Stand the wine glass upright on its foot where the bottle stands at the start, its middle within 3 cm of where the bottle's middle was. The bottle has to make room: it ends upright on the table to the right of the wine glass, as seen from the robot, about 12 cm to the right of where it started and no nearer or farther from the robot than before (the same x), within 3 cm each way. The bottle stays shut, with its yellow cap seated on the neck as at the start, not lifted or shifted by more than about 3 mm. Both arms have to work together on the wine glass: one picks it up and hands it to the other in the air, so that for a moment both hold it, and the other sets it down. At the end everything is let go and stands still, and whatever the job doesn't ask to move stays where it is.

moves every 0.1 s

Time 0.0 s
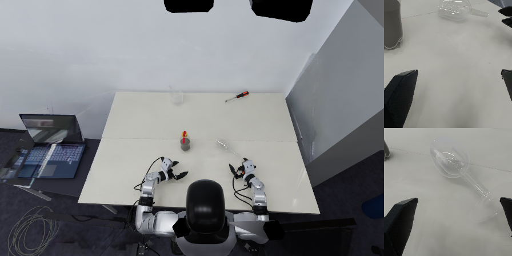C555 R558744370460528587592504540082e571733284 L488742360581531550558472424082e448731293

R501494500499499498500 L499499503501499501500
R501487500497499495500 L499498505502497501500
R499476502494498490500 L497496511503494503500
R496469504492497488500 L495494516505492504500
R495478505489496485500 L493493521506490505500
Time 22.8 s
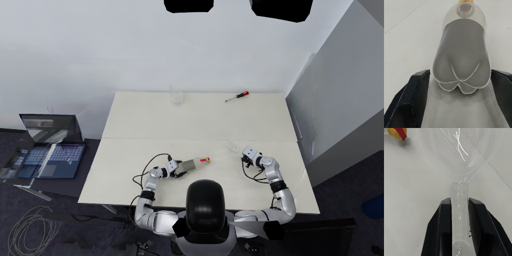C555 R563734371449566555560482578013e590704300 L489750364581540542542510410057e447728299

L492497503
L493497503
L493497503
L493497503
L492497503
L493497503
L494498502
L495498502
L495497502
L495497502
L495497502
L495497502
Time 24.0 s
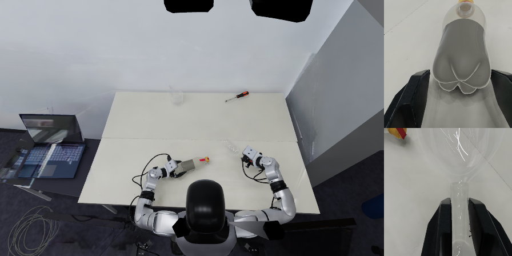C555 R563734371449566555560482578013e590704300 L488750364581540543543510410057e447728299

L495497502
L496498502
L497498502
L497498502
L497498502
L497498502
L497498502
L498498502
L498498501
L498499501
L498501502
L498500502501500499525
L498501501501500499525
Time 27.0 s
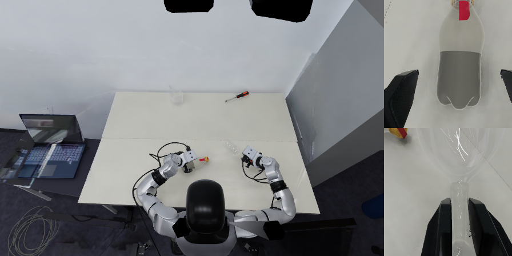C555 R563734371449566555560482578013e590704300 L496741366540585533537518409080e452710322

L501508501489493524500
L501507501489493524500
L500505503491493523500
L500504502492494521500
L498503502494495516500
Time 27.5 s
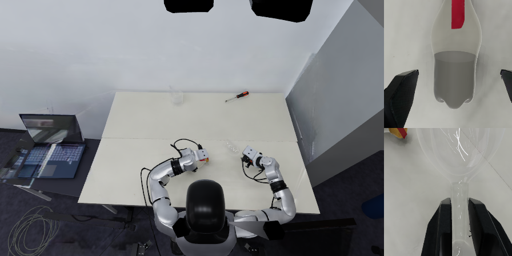C555 R563734371449566555560482578013e590704300 L499742366509597523534519408080e467699332

L497501503495495514500
L500500503495495513500
L502499504496495514500
L501499504496496513500
L499499504497496511500
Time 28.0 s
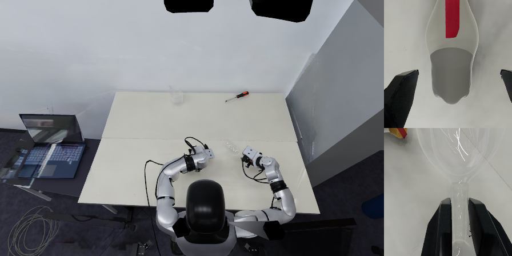C555 R563734371449566555560482578013e590704300 L502742366490598516532519407080e479693334

L496498505499496507500
L497499504500497503500
L497498504501498501500
L499497504
L499497504
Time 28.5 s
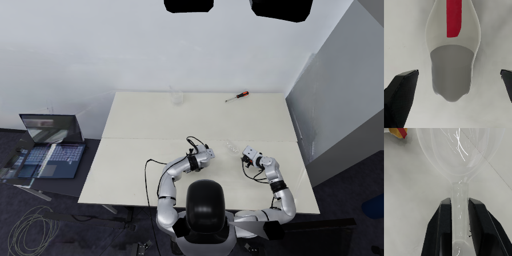C555 R563734371449566555560482578013e590704300 L501743366485598514533518407080e481692334

L499497504
L499497504
L499496504502498501500
L499496504502498501500
L498497504502498501500
L498497504
L499497504
L498497504
L498497504
L498497505
L498497505502498500500
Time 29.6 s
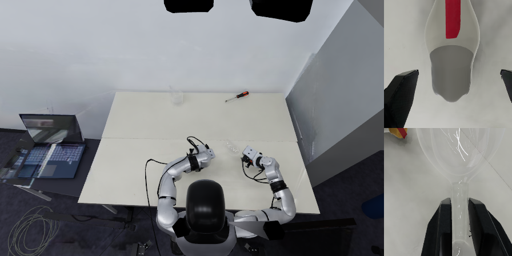C555 R563734371449566555560482578013e590704300 L501743366485598514532518407080e482692334

L498497504
L499496504
L498496504
L498497505
L498497504
L498497504
L499497504
L498497505
L498497505
L497501506
L496505507502500501500
L494514509
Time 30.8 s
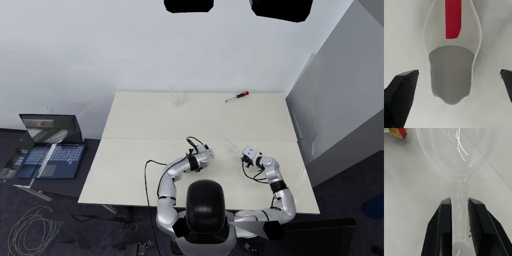C555 R563734371449566555560482578013e590704300 L501745366485598513532517407080e482694334

L494519511503501501500
L494520511503500500500
L495516511504499500500
L496509510504499501500
L497505508503499501500
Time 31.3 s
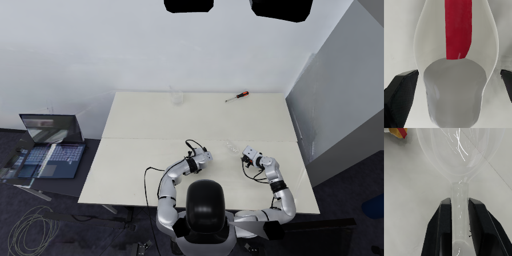C555 R563734371449566555560482578013e590704300 L499753368486598514531517407080e481700334

L497501507503499501460
L497501506502499501460
L498499506502499501460
L498499504502499501460
L498499504502499501460
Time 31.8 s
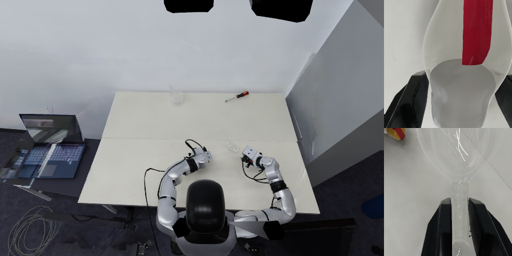C555 R563734371449566555560482578013e590704300 L499754369486598514531518407057e481700334

L498499504502499501460
L498499504
L498499504
L498494504503499499490
L499489503504499498490
L499480505506498494490
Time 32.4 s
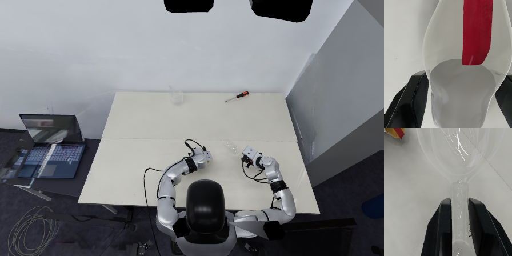C555 R563734371449566555560482578013e590704300 L499753368487598515531518407057e480700334

L502473507508497491490
L504472513511495487490
L510474516512495484490
L511477519513495481490
L511478521515495480490
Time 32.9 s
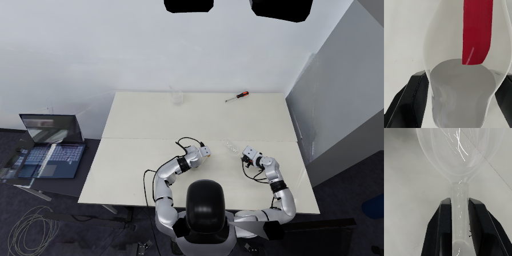C555 R563734371449566555560482578013e590704300 L502745371508596525541520411057e472701333

L510477523516494480490
L512475523516494480490
L511475524516494480490
L510476524516494480490
L510480523515495480490e495515493
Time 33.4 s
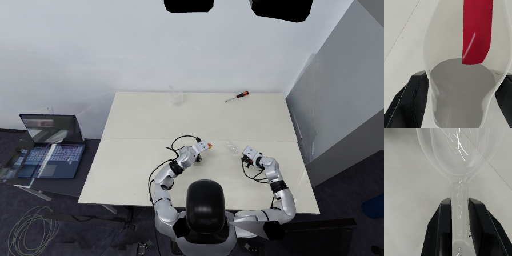C555 R563734371449566555560482578013e590704300 L507740378533584542554520418057e468709330

L511483523515495480490e497517492
L513486521515496479490
L512490521515495480490
L512489522515495480490
L511488523516495480490
